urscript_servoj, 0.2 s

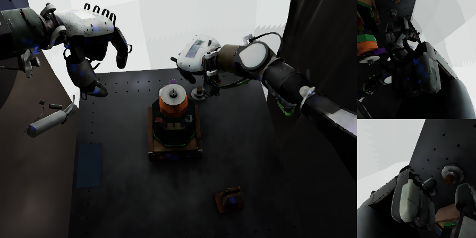R joints -15 -101 121 -122 23 42, 625 -68 43, -24 33 -91, -81 -59 0, 35, tips 40 101 67, 43 41 73, 23 74 2, 36 73 -13, 47 71 -29. L joints -7 -72 106 132 -46 -74, 554 131 210, -37 -56 -74, 87 -49 -7, 57, tips 33 -114 79, 31 -30 82, 25 -73 17, 41 -70 5, 56 -67 -8. Camera 160 47 690, 50 -6 -86, -13 -99 0
servoj([-0.2661, -1.7690, 2.1154, -2.1346, 0.4094, 0.7348]) # right
rq_move(163) # right
set_thumb([0.040, 0.101, 0.067]) # right
set_index([0.043, 0.041, 0.073]) # right
set_middle([0.023, 0.074, 0.002]) # right
set_ring([0.036, 0.073, -0.013]) # right
set_little([0.047, 0.071, -0.029]) # right
servoj([-0.1146, -1.2536, 1.8541, 2.3016, -0.8065, -1.2876]) # left
rq_move(102) # left
set_thumb([0.033, -0.114, 0.079]) # left
set_index([0.031, -0.030, 0.082]) # left
set_middle([0.025, -0.073, 0.017]) # left
set_ring([0.041, -0.070, 0.005]) # left
set_little([0.056, -0.067, -0.008]) # left

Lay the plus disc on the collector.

servoj([-0.2844, -1.7860, 2.1409, -2.0855, 0.4031, 0.6898]) # right
rq_move(168) # right
set_thumb([0.040, 0.100, 0.067]) # right
rq_move(85) # left
set_thumb([0.033, -0.113, 0.079]) # left
